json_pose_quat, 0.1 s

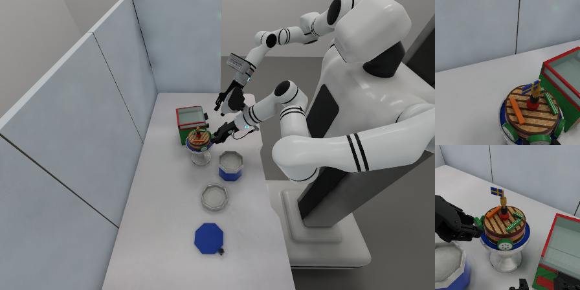R 368 -222 172, 54 45 -71, 64 -76 0, 37. L 388 -72 166, 62 -20 -76, -30 -95 0, 29. Camera 375 431 730, 0 -64 -77, -100 -1 0
{"right": {"position": [0.368, -0.222, 0.172], "rotation": [0.129, -0.868, -0.318, -0.359], "gripper": 0.037}, "left": {"position": [0.388, -0.072, 0.166], "rotation": [0.054, 0.927, -0.140, 0.345], "gripper": 0.029}}

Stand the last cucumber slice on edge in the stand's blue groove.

{"right": {"gripper": 0.036}, "left": {"position": [0.387, -0.078, 0.157], "rotation": [0.041, 0.933, -0.112, 0.340], "gripper": 0.018}}
